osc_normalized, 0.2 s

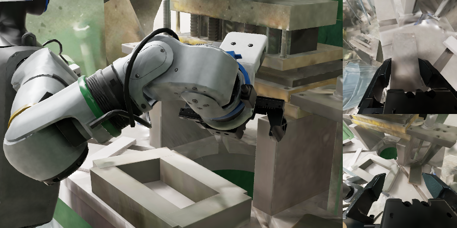R 157 -347 202, 72 38 -58, 45 -89 -2, 82. L 246 276 33, 70 -19 -69, -23 -97 3, 53. Camera -273 -755 421, 58 75 -32, 79 -61 0

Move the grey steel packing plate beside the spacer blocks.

[0.000, 0.000, 0.000, 0.000, 0.000, 0.000, -1.00, 0.070, 0.028, -0.009, 0.000, -0.026, 0.110, 0.72]
